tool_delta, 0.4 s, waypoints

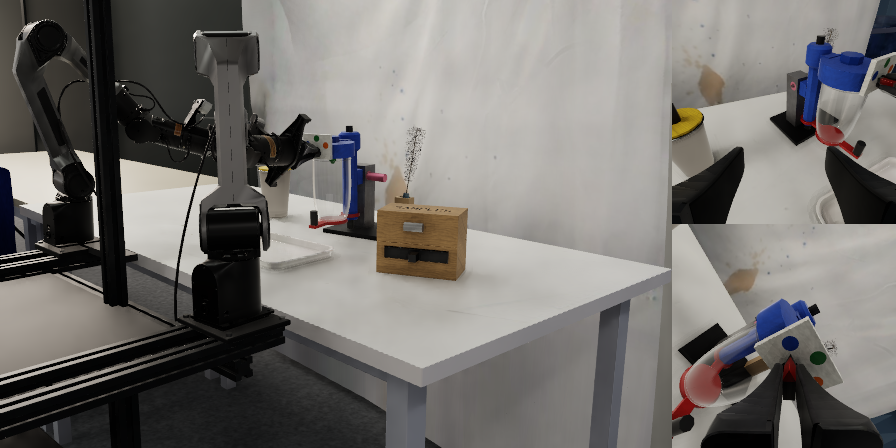R -56 144 1444, 61 8 79, 45 -85 -26, 10. L -218 157 1550, 90 29 32, 33 1 -94, 70. Camera 349, 0 20 98, 100 0 0

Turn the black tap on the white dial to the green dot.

R499497501502500511490 L494500501499498499499
